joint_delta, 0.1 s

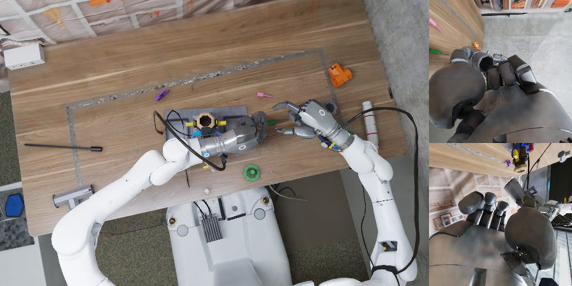R joints -67 -50 8 -94 -2 45 13, 504 -227 279, 27 82 -50, -91 6 -40, 54, tips -56 -127 241, -53 -194 240, -11 -127 172, 11 -127 167, 23 -134 139. L joints -23 42 97 -106 85 -4 22, 516 -153 276, 80 -45 -40, -27 -86 44, 37, tips -74 141 220, -75 192 222, -32 148 127, -13 151 125, 2 166 111. Camera 290 20 1384, 16 -3 -99, -21 -98 0

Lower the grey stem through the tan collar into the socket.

R437497544427499471492502t500500500i500500500 L443513505515465403498463r500500500
